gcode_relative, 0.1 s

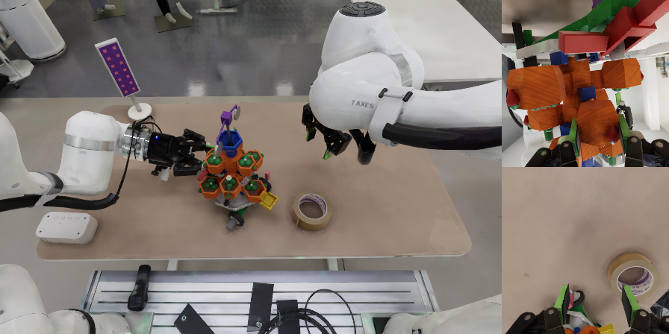R 423 -167 175, -1 0 -100, -85 -53 1, 67. L 403 108 157, -7 -96 -25, 100 -7 0, 47. Camera -10 -1 721, 56 2 -83, 0 -100 -2

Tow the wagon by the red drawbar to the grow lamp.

T1 G91 G1 X0.0 Y0.0 Z0.0 A0.0 B0.0 C0.0 S67.0
T2 G91 G1 X0.0 Y0.0 Z0.0 A0.0 B0.0 C0.0 S47.9
